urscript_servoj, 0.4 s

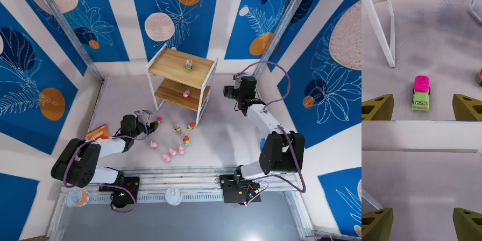R joints 0 85 61 -5 0 0, 457 -306 214, 86 1 -51, 1 -100 0, 57. L joints -17 82 21 35 17 7, 334 154 95, 73 -53 -43, -58 -81 1, 55. Camera -110 -12 850, 50 0 -87, -2 -100 -1
servoj([0.0062, 1.4893, 1.0604, -0.0935, 0.0040, 0.0060]) # right
rq_move(100) # right
servoj([-0.3020, 1.4241, 0.3720, 0.6040, 0.2905, 0.1176]) # left
rq_move(105) # left

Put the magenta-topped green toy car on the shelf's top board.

servoj([0.0087, 1.4908, 1.0580, -0.0989, 0.0103, 0.0099]) # right
rq_move(98) # right
servoj([-0.2985, 1.7326, 0.4686, 0.8877, 0.3921, 0.1894]) # left
rq_move(107) # left
